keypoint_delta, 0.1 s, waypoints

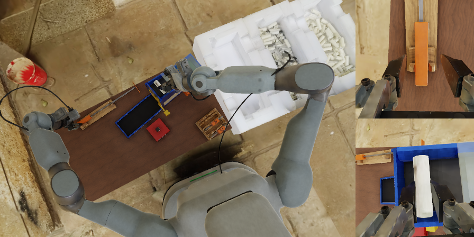R -76 1077 251, -59 80 9, 68 44 59, 19. L -517 1238 101, 17 98 11, 56 0 -83, 43. Camera 1493, 0 100 9, 100 0 0

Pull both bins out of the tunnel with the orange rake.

R502515502511508509485492487 L504527503503499496498499503
